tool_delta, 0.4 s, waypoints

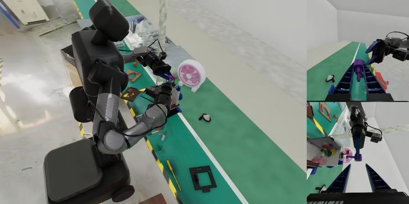R 104 734 840, 22 12 97, 12 -99 9, 47. L 109 741 899, 53 -1 -85, -84 -15 -52, 24. Camera 1081, 1 73 69, 100 -1 0

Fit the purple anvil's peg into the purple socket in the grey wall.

R501500548500500500501 L500500500500500500476
